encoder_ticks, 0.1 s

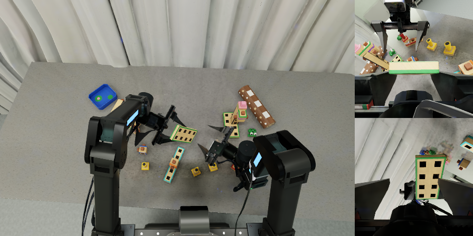R joints 13 125 23 85 -34 -41, 356 -68 136, 65 73 -22, -72 49 -50, 83. L joints -10 134 90 -53 60 -45, 369 33 143, -21 -83 -51, -70 50 -52, 63. Camera 55 30 936, 43 1 -90, -1 -100 -2
2193,3467,2313,3020,1660,1587,83,1935,3573,3072,1445,2726,1541,63

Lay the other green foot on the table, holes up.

2202,3487,2329,3012,1650,1579,84,1923,3601,3107,1439,2763,1515,23
